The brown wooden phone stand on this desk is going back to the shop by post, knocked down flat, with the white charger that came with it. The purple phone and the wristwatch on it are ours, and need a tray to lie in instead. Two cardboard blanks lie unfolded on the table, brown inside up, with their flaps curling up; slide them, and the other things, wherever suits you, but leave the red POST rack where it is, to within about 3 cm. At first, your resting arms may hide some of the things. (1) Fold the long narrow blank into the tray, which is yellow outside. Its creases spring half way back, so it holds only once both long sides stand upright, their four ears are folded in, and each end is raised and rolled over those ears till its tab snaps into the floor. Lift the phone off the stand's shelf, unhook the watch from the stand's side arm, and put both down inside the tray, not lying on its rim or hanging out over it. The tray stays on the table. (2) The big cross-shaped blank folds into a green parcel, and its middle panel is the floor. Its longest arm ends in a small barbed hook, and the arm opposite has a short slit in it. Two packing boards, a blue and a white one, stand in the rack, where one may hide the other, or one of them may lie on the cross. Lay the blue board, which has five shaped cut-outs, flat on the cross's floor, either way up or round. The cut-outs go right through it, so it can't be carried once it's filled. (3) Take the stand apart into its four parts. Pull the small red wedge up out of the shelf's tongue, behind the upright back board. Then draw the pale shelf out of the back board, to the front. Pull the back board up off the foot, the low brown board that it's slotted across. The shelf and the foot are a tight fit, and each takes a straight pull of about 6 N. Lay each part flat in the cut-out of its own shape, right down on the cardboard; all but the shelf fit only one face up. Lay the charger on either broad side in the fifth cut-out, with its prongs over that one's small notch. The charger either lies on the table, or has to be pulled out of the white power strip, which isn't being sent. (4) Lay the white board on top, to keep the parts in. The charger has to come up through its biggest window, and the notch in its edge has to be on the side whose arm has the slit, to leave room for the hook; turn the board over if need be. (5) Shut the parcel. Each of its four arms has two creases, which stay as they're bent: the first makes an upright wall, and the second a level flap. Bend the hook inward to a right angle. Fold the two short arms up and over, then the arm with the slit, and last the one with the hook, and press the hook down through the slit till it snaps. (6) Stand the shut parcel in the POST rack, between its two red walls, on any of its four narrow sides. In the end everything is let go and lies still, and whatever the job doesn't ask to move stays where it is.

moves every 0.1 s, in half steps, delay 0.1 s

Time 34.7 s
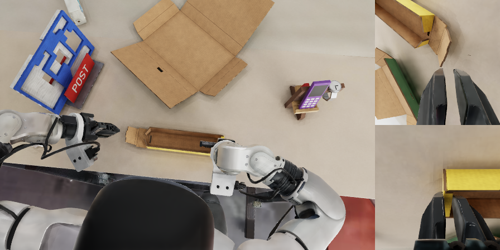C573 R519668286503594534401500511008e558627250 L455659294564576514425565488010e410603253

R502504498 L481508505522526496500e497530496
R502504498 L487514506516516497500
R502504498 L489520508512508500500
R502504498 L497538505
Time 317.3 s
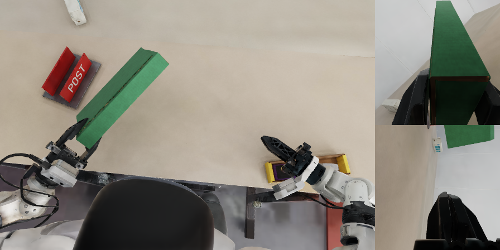C573 R539647288423509563493400506000e567622227 L450630291560493580566560455035e407599232

L487428533487486460490
L487424534487486460490
L487422534489486457490
L485422533489486459490
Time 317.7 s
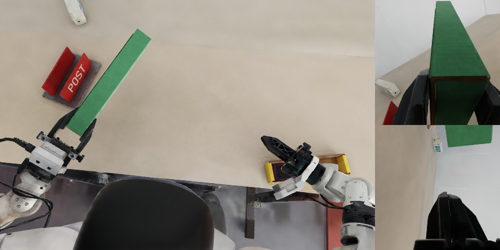C573 R539647288423509563493400506000e567622227 L447625295550498586580538454035e408594231

L494434523499492470490
L493438521502492473490
L497444519500494476490
L493444517498492476490
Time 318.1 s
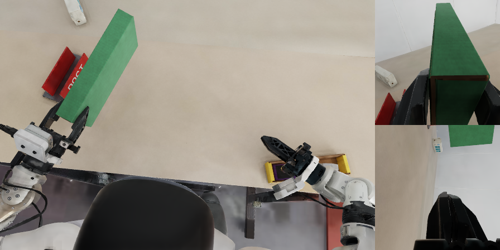C573 R539647288423509563493400506000e567622227 L445620299543500590588520457035e410590229

L496450515505494483490
L500450512508498487490
L502452510506498487490
L500452510504496485490
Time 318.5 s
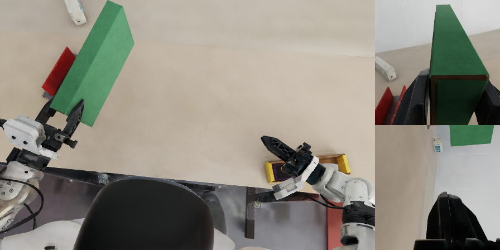C573 R539647288423509563493400506000e567622227 L443618301539503592592509461035e411588228

L498450512506496485490
L500448512506498485490
L500454510508498489490
L501458508511500494490
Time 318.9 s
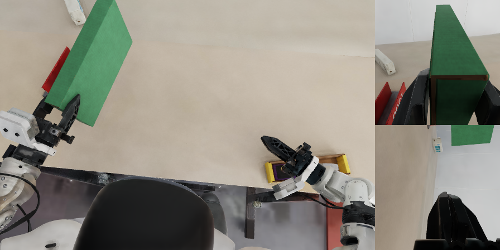C573 R539647288423509563493400506000e567622227 L442616302535506593594500465035e412585227

L505462505514502498490
L505464503516502499490
L502464502516502499490
L502466502516502499490
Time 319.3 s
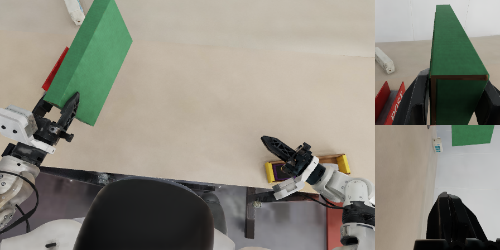C573 R539647288423509563493400506000e567622227 L442615303535506593594498465035e412585226

L502468502514502500490
L502478502510502500490
L502488502
L502496500
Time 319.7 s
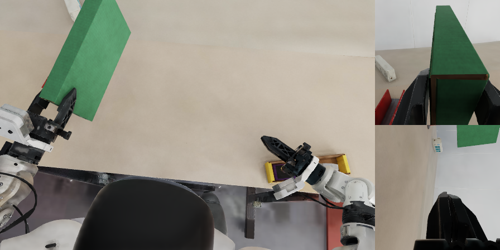C573 R539647288423509563493400506000e567622227 L442611303535501594594499465035e412585226

hold
hold
hold
hold
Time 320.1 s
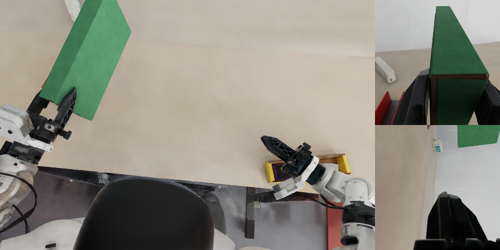C573 R539647288423509563493400506000e567622227 L442611303536500593593500464035e412585226

L472504513496498501490
L445506525492498503490
L438506528490496502490
L427512534488494502490
L427512534488496502490
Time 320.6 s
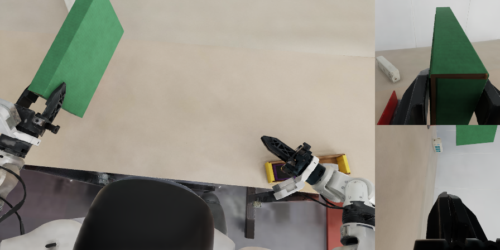C573 R539647288423509563493400506000e567622227 L436611306537503593593500463035e412585226

L438508530490498504490
L428508532490494504490
L428504532492496501490
L442504528494498501490
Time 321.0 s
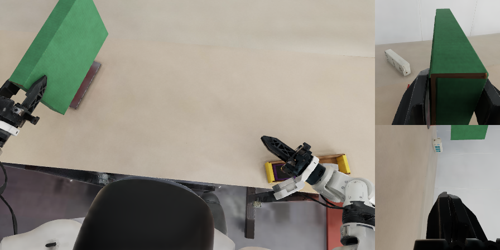C573 R539647288423509563493400506000e567622227 L426613311537509593593500463035e411585229

L445508523496494501490
L455510520498496498490
L458514517e490526512
L461512512498494498490e492524503
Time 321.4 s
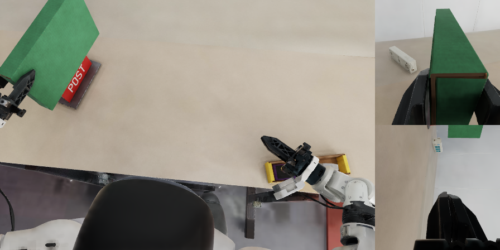C573 R539647288423509563493400506000e567622227 L419615315538512592592501462035e410588232

L465514508496494499490
L474528504492496501490
L481524505494498499490
L481510507
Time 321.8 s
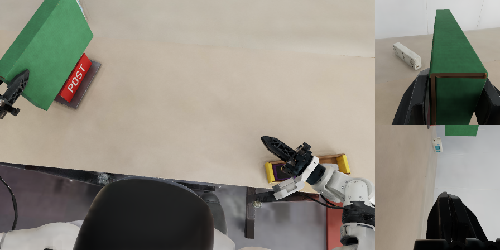C573 R539647288423509563493400506000e567622227 L415618316537514592593500463035e409591234

L479502509504496497490
L477504510502494498490e494520503
L481504507502494498490e495520497
L484508503
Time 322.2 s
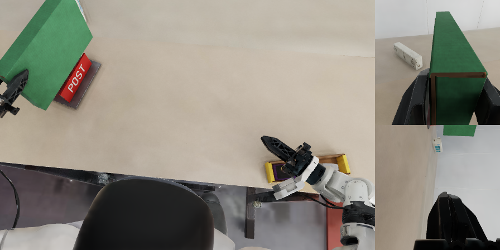C573 R539647288423509563493400506000e567622227 L414618317538511592593501462035e409592235

L486518498492496499490
L488508500496496499490
L490498502
L492498503
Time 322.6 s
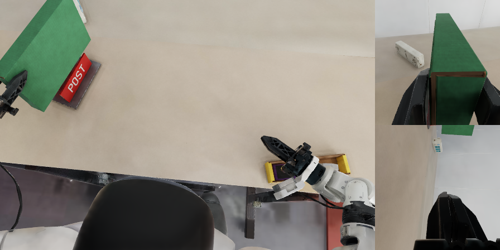C573 R539647288423509563493400506000e567622227 L413620317536513592593501463035e408594235

L492496503
L494496503
hold
hold
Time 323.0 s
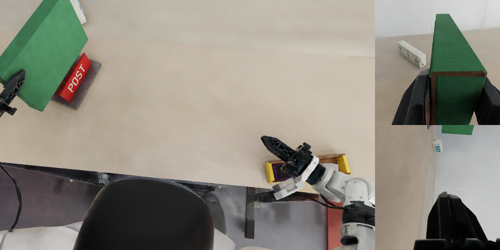C573 R539647288423509563493400506000e567622227 L411620317535513593594500465035e408594235

hold
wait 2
L500498502502500498490
L498498500504500497490
L496500501506500497490
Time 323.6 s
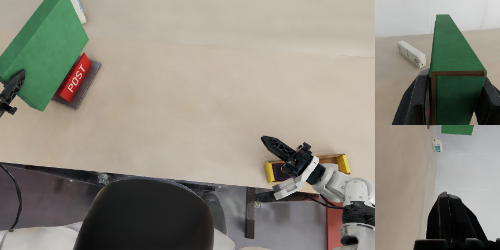C573 R539647288423509563493400506000e567622227 L412620318535512593593499464035e408594235

L494504499506500499490
L494520499e496520503
L496534499e495526505
L495556497
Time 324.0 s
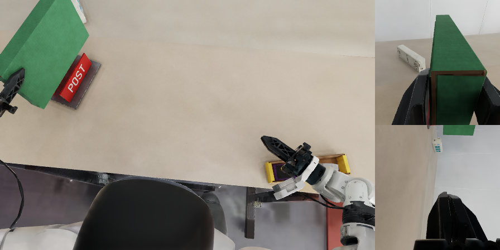C573 R539647288423509563493400506000e567622227 L411619318536506593593499464035e408595236

L494578491490498504490
L497558492492498501490
L495540495
L495536497e496528501
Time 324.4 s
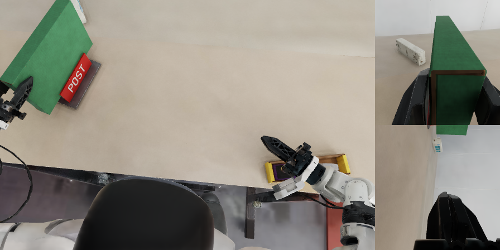C573 R539647288423509563493400506000e567622227 L411628318535508593594499465035e408599239

L499544496e495538493
L498552490490500504490
L502558489483502507490
L505542491488504504490
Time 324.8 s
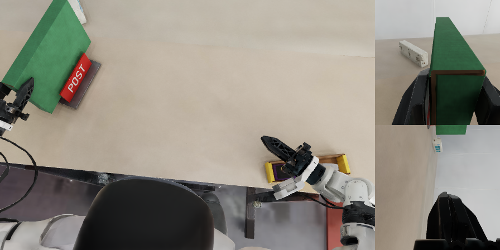C573 R539647288423509563493400506000e567622227 L410632318534505594594499466035e407605239

L504524497e498528488
L506524499e498530488
L508532497493504505490
L510522500495504507490
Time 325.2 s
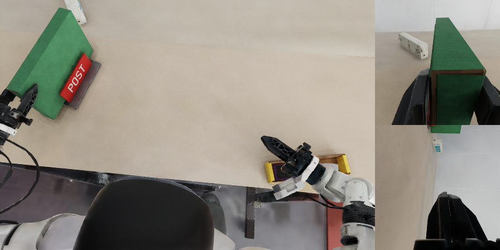C573 R539647288423509563493400506000e567622227 L409636317533506594594498467035e407609237

L510520498495504505490
L508518497494504503490
L508518497492504503490
L508516497492504503490
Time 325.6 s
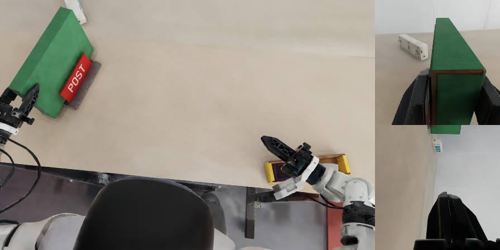C573 R539647288423509563493400506000e567622227 L410636318534505594594499466035e407610237

L508516497492504503490
L508516497492504503490
L508514497492504503490
L506514497492502503490
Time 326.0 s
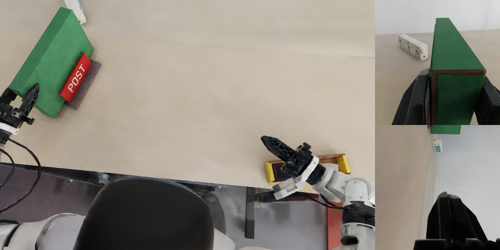C573 R539647288423509563493400506000e567622227 L410636318534505594594500466035e407610237

L506514497494502501490
L501514496494500501490
L499514496494500499490
L501512496
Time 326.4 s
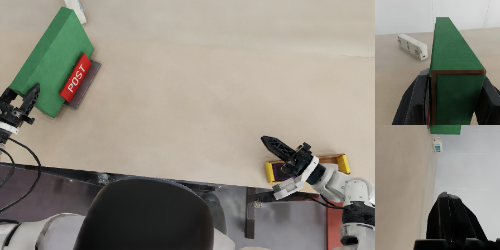C573 R539647288423509563493400506000e567622227 L410636318534506594594501466035e407610238

L500508498
L500506498
hold
hold
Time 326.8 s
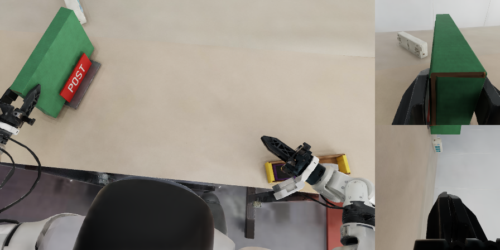C573 R539647288423509563493400506000e567622227 L410637318534507594594500466035e407610238

hold
hold
hold
hold
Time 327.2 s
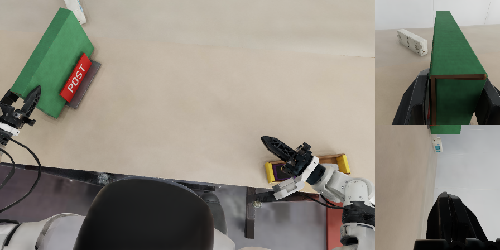C573 R539647288423509563493400506000e567622227 L410638317534508594594500466035e407610237

hold
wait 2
L500498502500500500514
L500498502500500500505
L500498502500500502521
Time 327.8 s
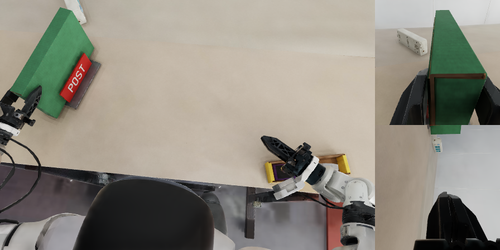C573 R539647288423509563493400506000e567622227 L410639317534509594594499466040e407610237

L500496502502500502516
L493494483502500502511
L484492462
L479486449e501494457
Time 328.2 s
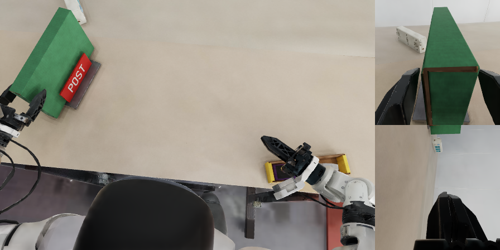C573 R539647288423509563493400506000e567622227 L409640315534511593594499465058e407609236

L478474453510500496500e503500455
L485478468508500499500
L488486474
L490488473
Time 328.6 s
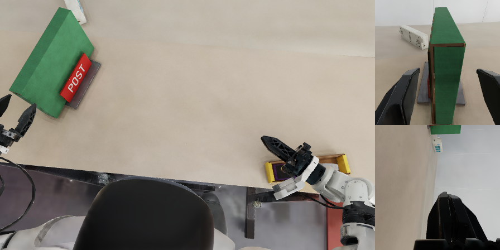C573 R539647288423509563493400506000e567622227 L406638307534509593594499466058e407608230

L487490472
L490490477
L489490482
L489492484
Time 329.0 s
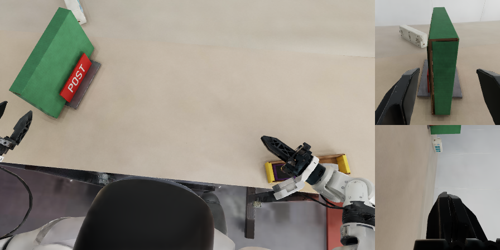C573 R539647288423509563493400506000e567622227 L405638303535510593594500465058e407608227

L489492484e505510479
L487492484e505510479
L491498483
L495498493
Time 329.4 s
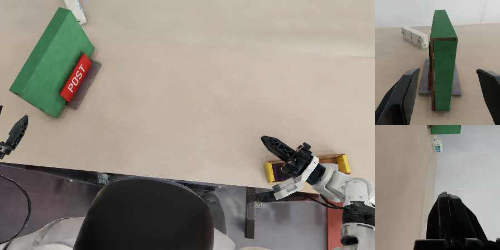C573 R539647288423509563493400506000e567622227 L404637300535508593594499465058e408608224

L493500495
L493500497
L493498497
L495498497
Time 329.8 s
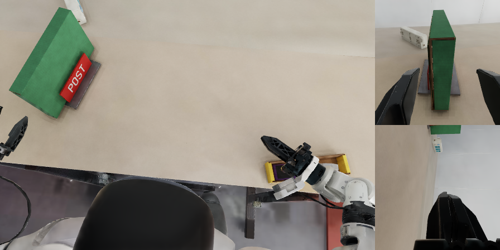C573 R539647288423509563493400506000e567622227 L404636299535508593594499465058e408608224

L495498497
L495500497
hold
hold
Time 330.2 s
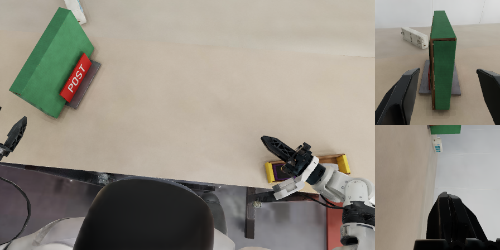C573 R539647288423509563493400506000e567622227 L403636299535508593594499465058e408608224

hold
hold
hold
hold
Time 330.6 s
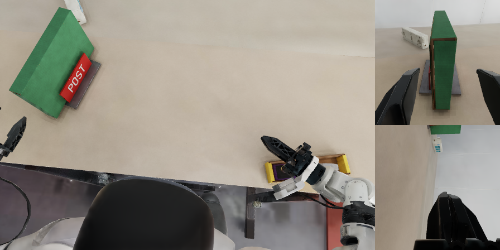C573 R539647288423509563493400506000e567622227 L403636299535508594594499465058e408608223

hold
hold
hold
hold
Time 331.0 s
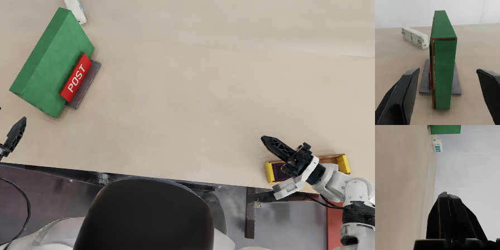C573 R539647288423509563493400506000e567622227 L403636299535508594594499465058e408608223

hold
hold
hold
hold
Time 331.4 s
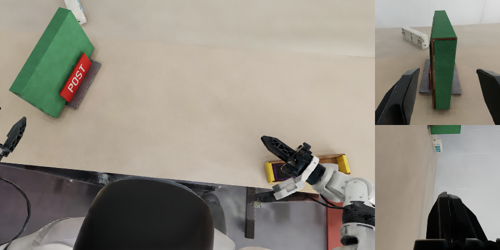C573 R539647288423509563493400506000e567622227 L403636299534508594594499465058e408608223

done
